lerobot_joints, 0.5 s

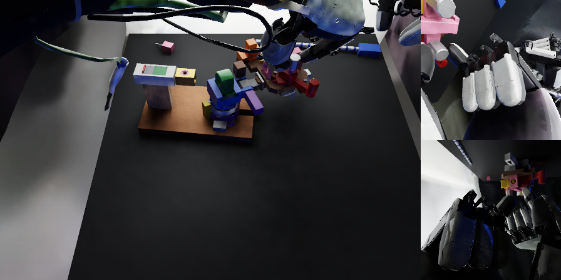R joints -17 -74 124 90 -58 -122, 524 -217 143, -44 81 -39, -89 -43 13, 22, tips 40 96 67, 43 48 72, 23 74 4, 38 72 -10, 49 71 -26. L joints 7 -95 95 130 -30 -31, 507 -81 112, -22 -4 -97, 26 -96 -2, 15, tips 34 -93 72, 34 -50 74, 17 -76 7, 31 -76 -4, 42 -80 -24. Camera 138 46 463, 56 0 -83, -4 -100 -3
{"right_j1.pos": -17.2, "right_j2.pos": -74.1, "right_j3.pos": 124.2, "right_j4.pos": 89.8, "right_j5.pos": -58.1, "right_j6.pos": -122.4, "right_grip.pos": 24, "right_thumb_x.pos": 39.9, "right_thumb_y.pos": 95.8, "right_thumb_z.pos": 66.8, "right_index_x.pos": 42.9, "right_index_y.pos": 48.0, "right_index_z.pos": 71.6, "right_middle_x.pos": 23.0, "right_middle_y.pos": 74.3, "right_middle_z.pos": 4.5, "right_ring_x.pos": 38.0, "right_ring_y.pos": 71.8, "right_ring_z.pos": -9.5, "right_little_x.pos": 49.4, "right_little_y.pos": 70.5, "right_little_z.pos": -26.0, "left_j1.pos": 7.5, "left_j2.pos": -94.7, "left_j3.pos": 94.7, "left_j4.pos": 129.9, "left_j5.pos": -29.6, "left_j6.pos": -31.0, "left_grip.pos": 16, "left_thumb_x.pos": 34.4, "left_thumb_y.pos": -92.5, "left_thumb_z.pos": 72.4, "left_index_x.pos": 34.5, "left_index_y.pos": -50.2, "left_index_z.pos": 73.8, "left_middle_x.pos": 17.1, "left_middle_y.pos": -76.4, "left_middle_z.pos": 7.4, "left_ring_x.pos": 31.0, "left_ring_y.pos": -75.6, "left_ring_z.pos": -3.8, "left_little_x.pos": 42.3, "left_little_y.pos": -79.5, "left_little_z.pos": -24.2}

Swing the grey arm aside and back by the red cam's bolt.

{"right_j1.pos": -17.2, "right_j2.pos": -74.1, "right_j3.pos": 124.2, "right_j4.pos": 89.8, "right_j5.pos": -58.1, "right_j6.pos": -122.4, "right_grip.pos": 27, "right_thumb_x.pos": 39.9, "right_thumb_y.pos": 95.5, "right_thumb_z.pos": 66.8, "right_index_x.pos": 42.9, "right_index_y.pos": 48.7, "right_index_z.pos": 71.4, "right_middle_x.pos": 23.0, "right_middle_y.pos": 74.3, "right_middle_z.pos": 4.5, "right_ring_x.pos": 38.0, "right_ring_y.pos": 71.8, "right_ring_z.pos": -9.5, "right_little_x.pos": 49.3, "right_little_y.pos": 70.5, "right_little_z.pos": -26.0, "left_j1.pos": 7.9, "left_j2.pos": -90.9, "left_j3.pos": 88.8, "left_j4.pos": 126.7, "left_j5.pos": -34.3, "left_j6.pos": -27.0, "left_grip.pos": 0, "left_thumb_x.pos": 34.4, "left_thumb_y.pos": -92.7, "left_thumb_z.pos": 72.4, "left_index_x.pos": 34.5, "left_index_y.pos": -50.2, "left_index_z.pos": 73.8, "left_middle_x.pos": 17.2, "left_middle_y.pos": -76.4, "left_middle_z.pos": 7.4, "left_ring_x.pos": 31.0, "left_ring_y.pos": -75.6, "left_ring_z.pos": -3.8, "left_little_x.pos": 42.3, "left_little_y.pos": -79.5, "left_little_z.pos": -24.2}
